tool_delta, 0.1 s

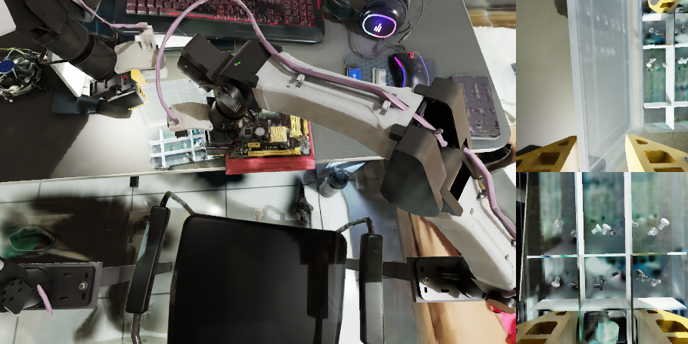R -97 543 234, -41 91 -8, -18 1 98, 36. L -225 471 303, 32 95 4, 16 -2 -99, 30. Camera 559, 1 96 28, 100 -1 0

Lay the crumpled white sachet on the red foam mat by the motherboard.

R495497495500497500495 L500500500500500500499
